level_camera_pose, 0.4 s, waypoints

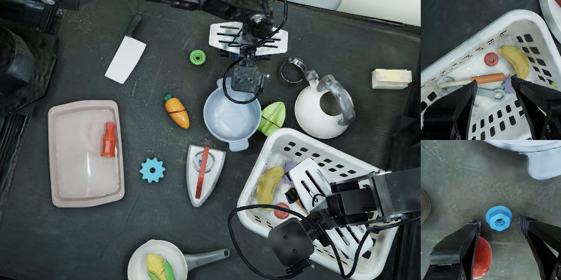R 81 738 310, 0 100 1, -99 0 11, 48. L 162 608 -26, -21 97 -14, -57 -1 82, 42. Camera 753, 1 99 16, 100 -1 0
R520685328500600501401500511048 L540652244479597486443499582042

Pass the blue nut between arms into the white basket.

R520684327500600501401500510036 L540652244479597486443499582043
